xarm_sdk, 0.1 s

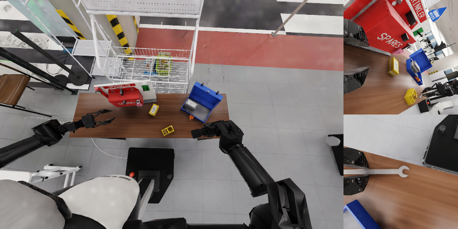R 322 -487 60, -1 0 -100, 96 28 -1, 12. L 416 149 149, 39 -88 -26, -87 -26 -41, 43. Camera 240 -253 854, 26 0 -97, 2 -100 0
right.set_servo_cartesian([321.6, -487.0, 60.2, -179.5, -0.1, 106.5])
right.set_gripper_position(102)
left.set_servo_cartesian([415.7, 149.5, 148.9, -122.1, -60.7, -127.6])
left.set_gripper_position(371)

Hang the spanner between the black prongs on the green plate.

right.set_servo_cartesian([322.8, -486.5, 59.1, -179.7, 0.0, 106.5])
right.set_gripper_position(0)
left.set_servo_cartesian([415.9, 149.6, 149.0, -122.1, -60.8, -127.6])
left.set_gripper_position(373)
